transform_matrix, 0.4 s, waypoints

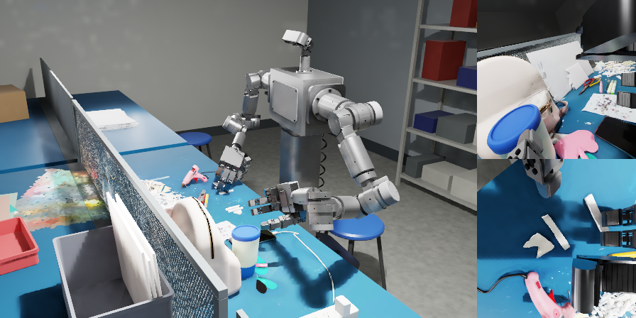R 281 -153 34, 6 -22 -97, -88 -47 5, 74, tips -59 -52 145, -81 -137 145, -57 -155 143, -5 -90 65. L 374 426 168, 94 2 -34, 2 -100 1, 129, tips -62 47 147, -95 192 126, -74 218 119, -11 105 32. Camera 904 1675 855, -32 -88 -34, -94 34 0
right matrix: 0.468 -0.882 0.058 0.281 -0.856 -0.469 -0.217 -0.153 0.219 0.052 -0.974 0.034; gripper: 0.074; thumb: -0.059 -0.052 0.145; index: -0.081 -0.137 0.145; middle: -0.057 -0.155 0.143; ring: -0.005 -0.090 0.065
left matrix: 0.344 0.022 0.939 0.374 0.012 -1.000 0.019 0.426 0.939 0.005 -0.344 0.168; gripper: 0.129; thumb: -0.062 0.047 0.147; index: -0.095 0.192 0.126; middle: -0.074 0.218 0.119; ring: -0.011 0.105 0.032

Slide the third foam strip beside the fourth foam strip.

right matrix: 0.466 -0.883 0.052 0.274 -0.855 -0.465 -0.229 -0.181 0.227 0.062 -0.972 0.033; gripper: 0.075; middle: -0.056 -0.155 0.142; ring: -0.005 -0.090 0.064
left matrix: 0.345 0.022 0.938 0.374 0.011 -1.000 0.019 0.425 0.939 0.004 -0.345 0.168; middle: -0.074 0.219 0.119
